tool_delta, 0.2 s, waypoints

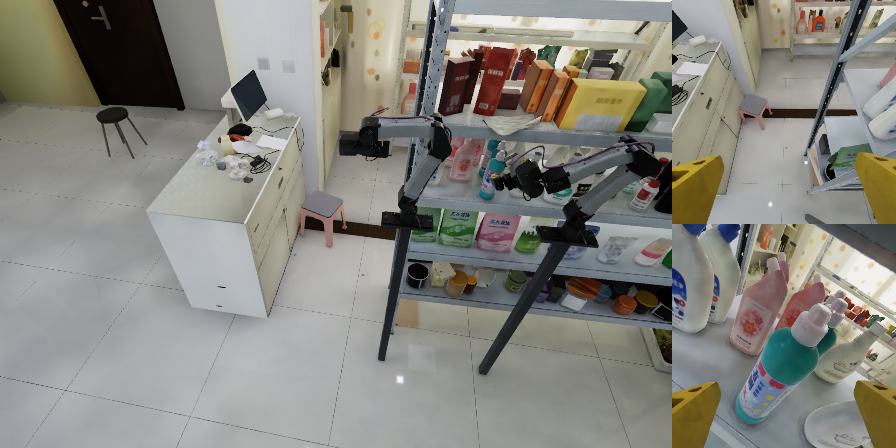R 671 837 1187, -18 20 96, 86 -45 25, 94. L 134 772 1251, 13 50 86, 99 -1 -14, 94. Camera 1031, 0 69 72, 100 0 0

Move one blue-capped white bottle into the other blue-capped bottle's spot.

R534482509495508506500
